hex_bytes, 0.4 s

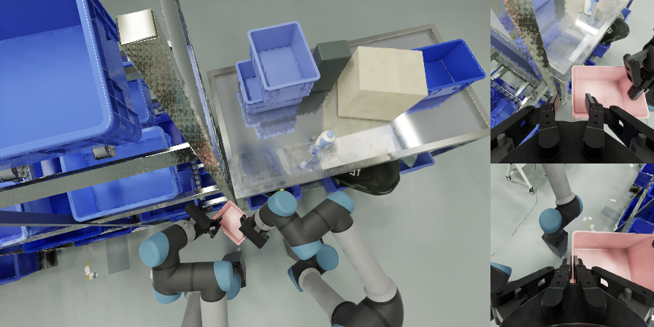R 8 897 -28, -36 87 -33, -74 -5 67, 3. L -118 859 45, 43 82 37, 74 -9 -67, 42. Camera 1106, 0 96 27, 100 0 0

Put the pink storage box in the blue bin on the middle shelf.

800800800800800800FEF82780093B7F07E87F195A
